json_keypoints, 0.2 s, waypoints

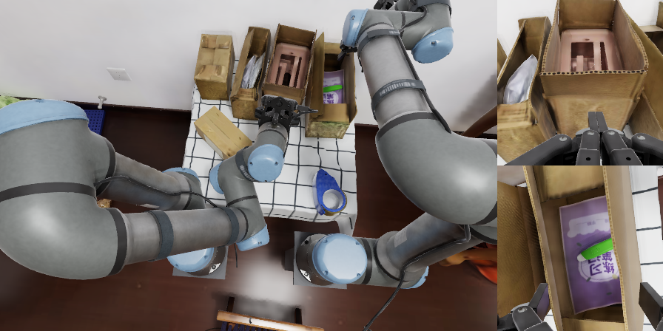R 576 -236 219, 4 32 -95, -19 -93 -32, 81. L 423 -25 204, 82 -13 -55, -15 -99 0, 1. Camera -32 36 966, 32 2 -95, 7 -100 0
{"right": {"points": [571.0, -274.8, 332.7, 585.0, -189.3, 235.5, 566.1, -283.5, 202.8]}, "left": {"points": [324.1, -9.9, 270.2, 421.5, -35.7, 204.1, 424.7, -14.7, 204.0]}}

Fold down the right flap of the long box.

{"right": {"points": [573.0, -274.7, 300.1, 578.1, -179.9, 209.1, 573.0, -279.4, 168.7]}, "left": {"points": [364.0, -18.0, 265.3, 462.3, -43.5, 200.5, 465.4, -22.8, 200.5]}}
